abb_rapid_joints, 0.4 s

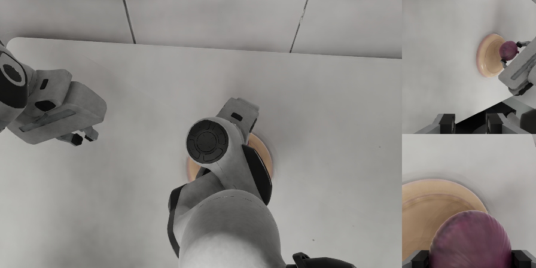R joints 77 34 -44 -135 11 169 13, 487 -13 88, 33 -18 -93, 81 -44 38, 68. L joints 1 3 14 -134 -33 110 79, 435 272 224, -21 -57 -79, 7 -82 57, 28. Camera 149 32 1015, 36 2 -93, 7 -100 0
T_ROB_R: MoveAbsJ [77.2,34.2,-43.8,-135.3,11.1,169.3,13.1], vmax, fine, tool0;
T_ROB_R: g_MoveTo 68.1;
T_ROB_L: MoveAbsJ [0.6,3.4,13.8,-133.6,-32.8,109.9,78.6], vmax, fine, tool0;
T_ROB_L: g_MoveTo 27.7;

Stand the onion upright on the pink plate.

T_ROB_R: MoveAbsJ [85.4,35.5,-48.6,-139.3,10.6,171.3,17.4], vmax, fine, tool0;
T_ROB_R: g_MoveTo 63.6;
T_ROB_L: g_MoveTo 30.7;
